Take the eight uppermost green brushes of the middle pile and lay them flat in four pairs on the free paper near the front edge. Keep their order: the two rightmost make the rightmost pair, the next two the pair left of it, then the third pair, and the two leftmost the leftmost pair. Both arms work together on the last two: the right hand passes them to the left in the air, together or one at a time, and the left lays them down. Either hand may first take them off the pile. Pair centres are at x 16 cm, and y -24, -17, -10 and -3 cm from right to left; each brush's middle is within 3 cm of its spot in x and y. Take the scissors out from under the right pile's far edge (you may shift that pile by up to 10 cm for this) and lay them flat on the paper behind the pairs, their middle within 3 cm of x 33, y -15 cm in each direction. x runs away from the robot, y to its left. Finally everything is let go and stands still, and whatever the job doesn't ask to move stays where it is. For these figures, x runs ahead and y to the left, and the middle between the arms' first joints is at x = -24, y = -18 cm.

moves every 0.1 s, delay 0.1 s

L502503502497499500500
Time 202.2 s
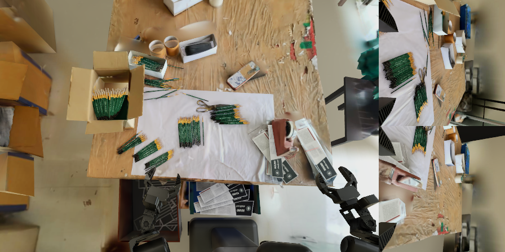C574 R643736276476527593597501525095e634757152 L478737277528527592596498471095e480758155

L503505503494499501500
L508508508489498502500e473504535
L510513511485497502500e468505561
L511511515489499503460
L509506512488498503460
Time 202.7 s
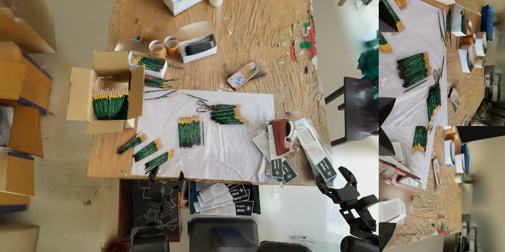C574 R643736276476527593597501525095e634757152 L482743281524546586597495476091e469757169

L510516510480495502460e411444527
L510522511471493503460e392413535
L512530513463490504474e388389552
L509543512454486504485e401374569
L500556510447483507494e431384588
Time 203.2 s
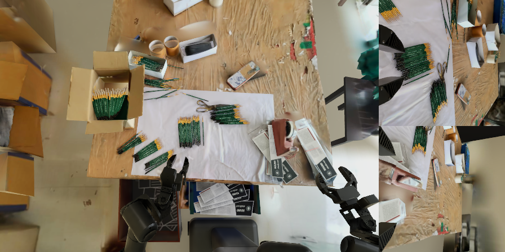C574 R643736276476527593597501525095e634757152 L496744289526560576596491474036e448742185

L487563509446480512500e471417594
L481559510448480514500e504451593
L484551514451482515500e518458592
L493543518454486514500e526451591
L499537520462489512500e532454581
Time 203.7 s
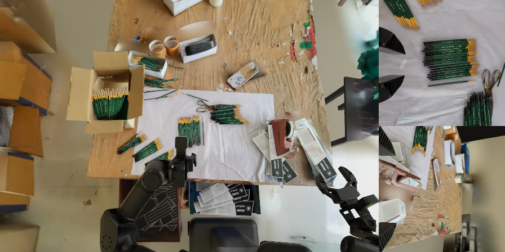C574 R643736276476527593597501525095e634757152 L500764292512594531599489495034e441720216

L499535521468491512500e537459571
L496530520478493510500e533472552
L496523517489496506500e524485530
L498516509497498502500
L499511504
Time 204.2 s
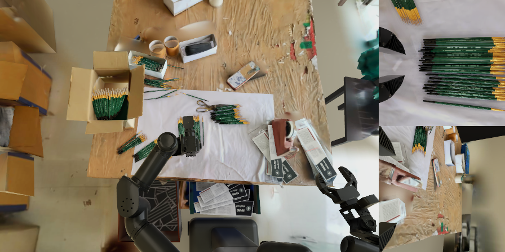C574 R643736276476527593597501525095e634757152 L501778299500600500600500506034e453709237

L500505501
L500503499e500494502
Le500494502
L498499501
hold
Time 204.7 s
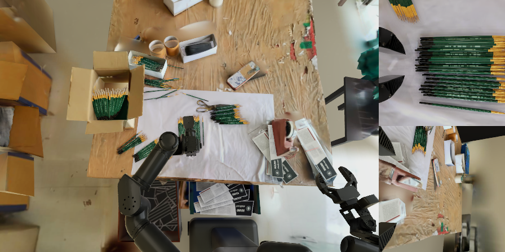C574 R643736276476527593597501525095e634757152 L501779300500600500600500506034e453709238

hold
hold
hold
L500500505
L499501510
L498502521
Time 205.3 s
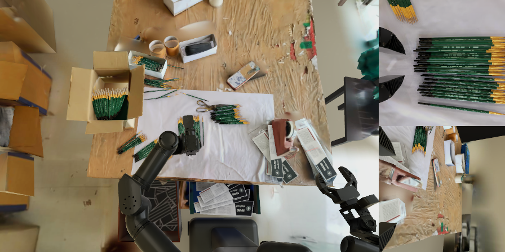C574 R643736276476527593597501525095e634757152 L501779302500600500600500506034e456708240

L497504530e525487522
L497505530500498500500e528485523
L493504528
L495507517
L498508508
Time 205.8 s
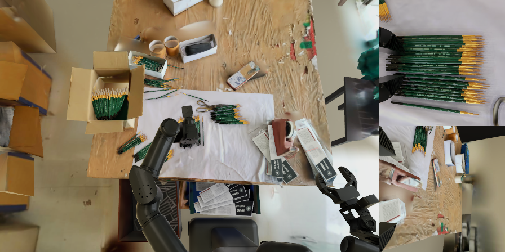C574 R643736276476527593597501525095e634757152 L501782314501600500600499507034e466705248

L498507503
L500506500
L500504499
L500502498
L500501499
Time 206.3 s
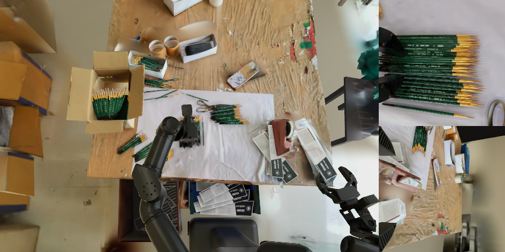C574 R643736276476527593597501525095e634757152 L500784315501600500600499508034e469705249

L499501499
L499502499
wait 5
L500502500
L500501500500500500484
L500501500500500501484
L501500500500500500488
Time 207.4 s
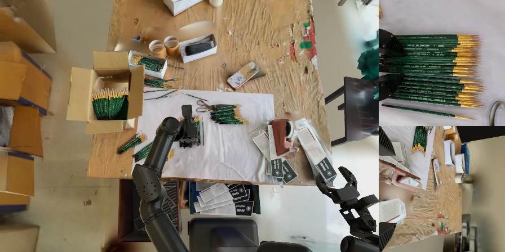C574 R643736276476527593597501525095e634757152 L500785315500600500600500507023e469705249

L501500500500500500495
hold
hold
hold
hold
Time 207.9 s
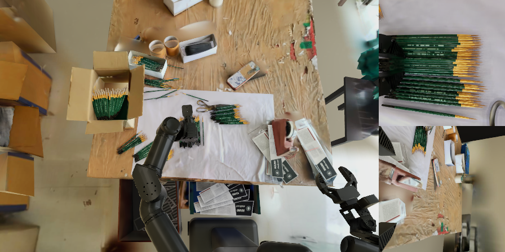C574 R643736276476527593597501525095e634757152 L500785315500600500600500507020e469705249

hold
hold
hold
L500498499
L500496498
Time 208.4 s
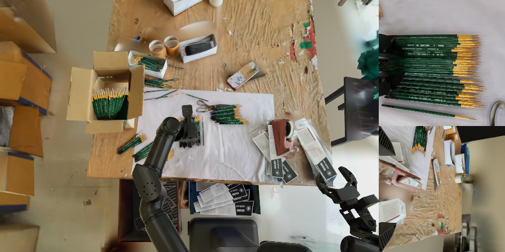C574 R643736276476527593597501525095e634757152 L501784315500600500600500507020e468705249

L502491494
L505486491
L516485481500502500500
L524485473501504500500e479489489
L535491462501506499500e480490489
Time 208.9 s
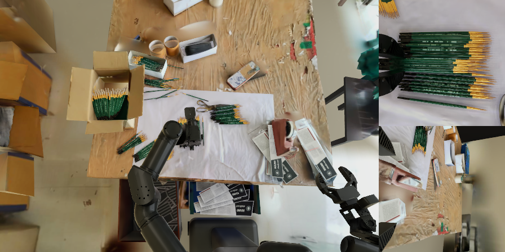C574 R643736276476527593597501525095e634757152 L507779307500600500600500506020e462705246

L539495456500506500500
L545498452500507500500
L546500451500507500500
L544501451500506500500
L543502453500506500500e505496505
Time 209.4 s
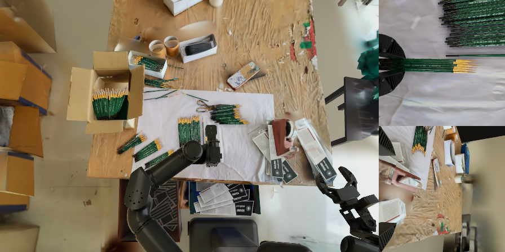C574 R643736276476527593597501525095e634757152 L528778284500600500600500497020e458704243

L536507461500506500500e509494508
L527510471500505500500
L514515485
L508519491
L502516497e504497503
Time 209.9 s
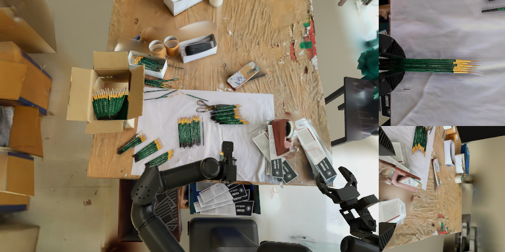C574 R643736276476527593597501525095e634757152 L540784271500600500600500491020e461704245

L501512499e503492504
L498505503
L498502503
L498502502
L498502502
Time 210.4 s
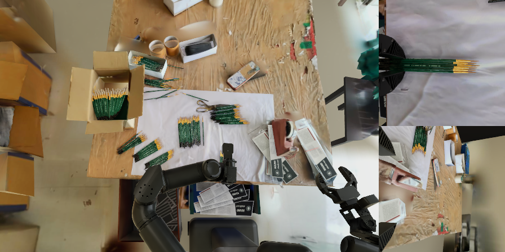C574 R643736276476527593597501525095e634757152 L540787270500600500600500490020e462704246

L498502502
L498502502
L498502502
L498502502
L498502502
L498502502
L498502502
L498502502
L498502502
L498502502
L498502502
L498500502501500500512
L498499502501500500512
L498499501500500501509
L499498502e501494502
L499497495
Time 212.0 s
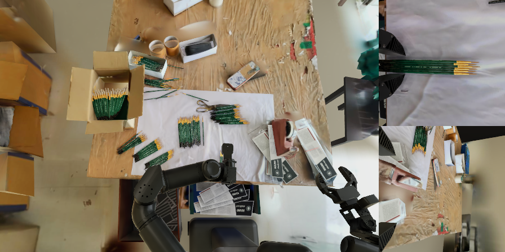C574 R643736276476527593597501525095e634757152 L540787270500600499599500490030e461704245

L498497489
L497497476
L497498469
L498500471
L499501478e494493497
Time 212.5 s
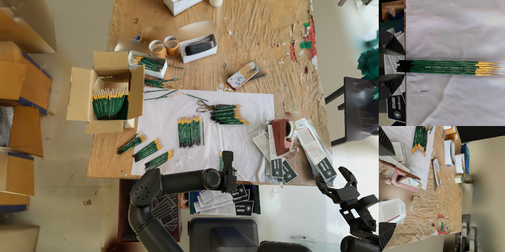C574 R643736276476527593597501525095e634757152 L539786259500600500600500490031e458703244

L500501490500500499487e499490501
L501500499501500500487
L501499503501500500490
hold
hold
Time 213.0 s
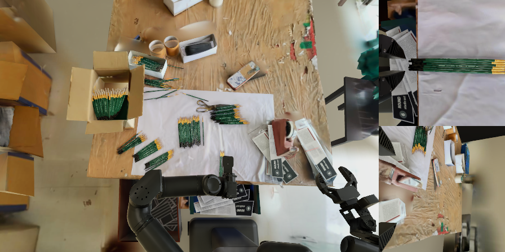C574 R643736276476527593597501525095e634757152 L539787256500600500600500490019e458701244

L500499502
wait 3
L501500501
L503500500
L503500501
L502500501
L501500504e504491504
L502500506e505489505
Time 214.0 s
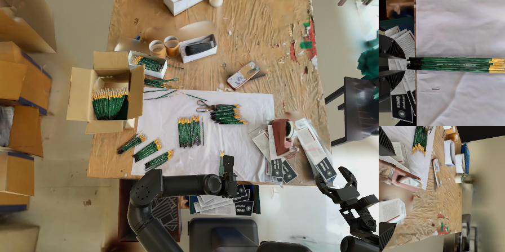C574 R643736276476527593597501525095e634757152 L540787257501600500600499490019e459700244

L500499509
L500500508
L501501507
L501501507
L501500504500499500492
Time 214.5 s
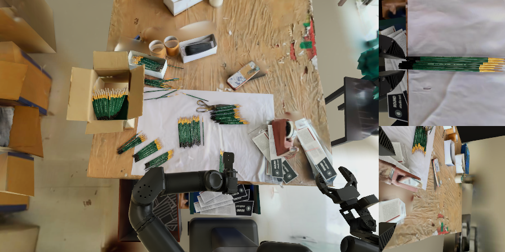C574 R643736276476527593597501525095e634757152 L540787261500600500600500490019e460698245

L501499502500499500492
L501499500500500500494
hold
hold
hold
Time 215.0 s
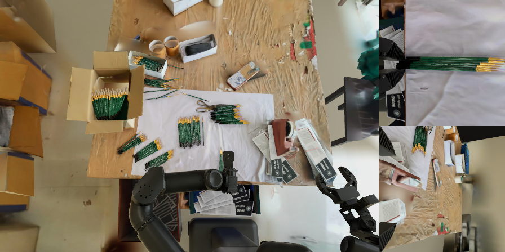C574 R643736276476527593597501525095e634757152 L540787261500600500600500491013e461698246

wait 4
L501499499
L501498499
L506496500
L511495501
L520495502
L525496503
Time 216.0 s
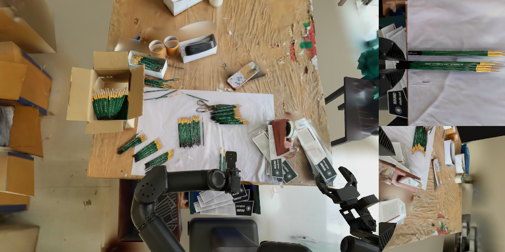C574 R643736276476527593597501525095e634757152 L545785261500600500600500491013e465698248

L527500504
L526504504
L518506502
L511507501
L504506501
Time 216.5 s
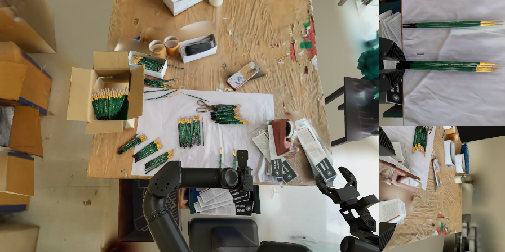C574 R643736276476527593597501525095e634757152 L556786263500600500600500490013e473699252

L501505500
L499504499
L499503499
L499502499
L500502499
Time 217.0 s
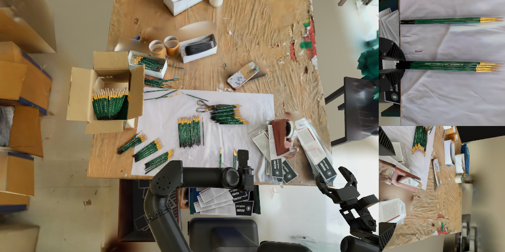C574 R643736276476527593597501525095e634757152 L556786263500600500600500490013e474700253

L500502499
hold
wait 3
L500500500500500500512
L500500500500500500512
L500500500500500500509
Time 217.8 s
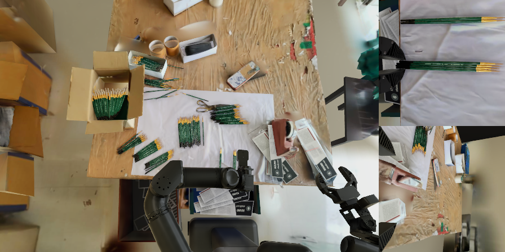C574 R643736276476527593597501525095e634757152 L556787263500600500600500491020e474700252

hold
hold
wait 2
L499499495
L499499489
L499499485
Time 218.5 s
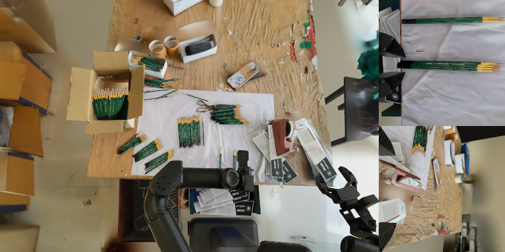C574 R643736276476527593597501525095e634757152 L556786261500600501600500491023e474700252

L499499485
L500500492500501500487
L501500497500500500487
L501500500500500500490
hold
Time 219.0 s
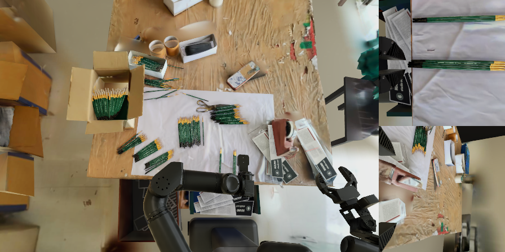C574 R643736276476527593597501525095e634757152 L556786257500600501600500491012e474701252

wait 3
L501500500
L502499501
L501499504
L501500507
L501500509
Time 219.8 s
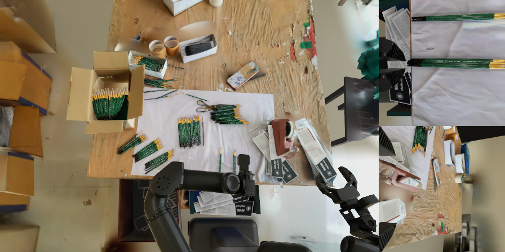C574 R643736276476527593597501525095e634757152 L557787259500600500600500490011e474701252

L501500509
L501499506500499500489
L501499503500499500489
L501499502500500500494
hold
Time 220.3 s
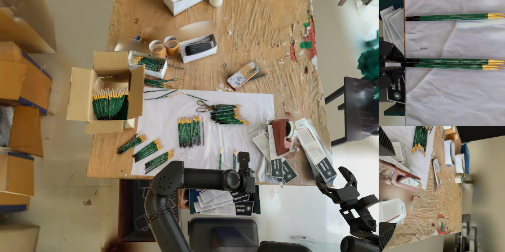C574 R643736276476527593597501525095e634757152 L557787261500600500600500491005e475700253

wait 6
L500499499
L500497499
L505496499
L511495500
L520495501
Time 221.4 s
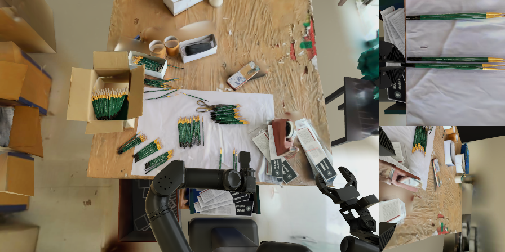C574 R643736276476527593597501525095e634757152 L559785260500600500600500490005e478700254

L526495502
L527499503
L526504502
L518507501
L511507500
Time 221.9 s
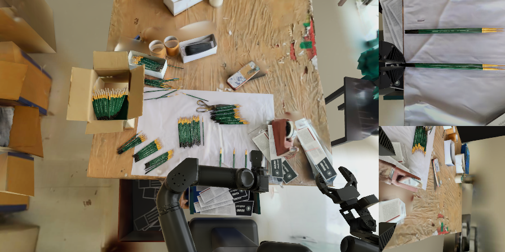C574 R643736276476527593597501525095e634757152 L572785261500600500600500490005e487701256

L504506501
L501506500e500509499
L499504499e499508498
L499502498
hold
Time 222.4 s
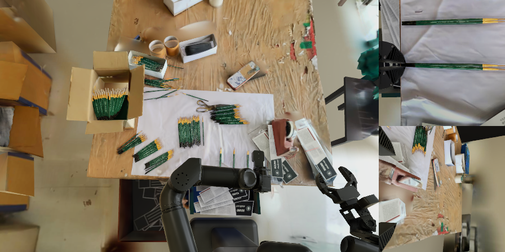C574 R643736276476527593597501525095e635758154 L573786262500600500600500491005e490703256

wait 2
R497501501498500502500 L500501499500500500522
R494501502496499503500 L500501500500500500522
R487500505493498506500 L500496500500500500518
R482501507489498509500e520508551 L500491500500500500507
R476499511486498512460e543496556 L493484504
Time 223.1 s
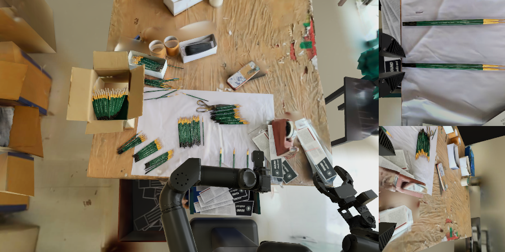C574 R637739278470536588595515527095e640758162 L573785261500600500600500490025e487703256

R477500512484498513460 L486481508
R472504511478497517460e570466530 L472483515501498500500
R464504510474496521462e583450521 L462486519501497500500
R460506510469496524477e584441521 L450492525500496500500
R460513509463496527487e576439526 L445496527500496500500
